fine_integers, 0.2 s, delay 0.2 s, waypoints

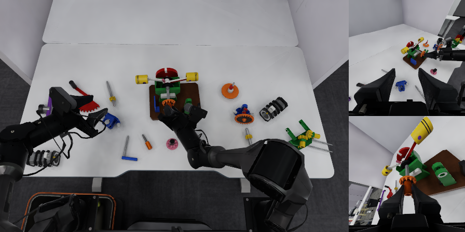R 334 11 115, 83 43 -36, 5 -70 -71, 18. L 286 226 236, 66 -58 -48, -66 -75 0, 57. Camera -1 3 849, 39 -1 -92, 1 -100 2
33385,1101,11450,-20901,4198,-11485,1839,28632,22581,23640,22808,-8567,13433,5686

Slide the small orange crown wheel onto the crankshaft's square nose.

34985,1118,11450,-20901,4150,-11603,0,28653,22652,23600,22816,-8576,13441,5782
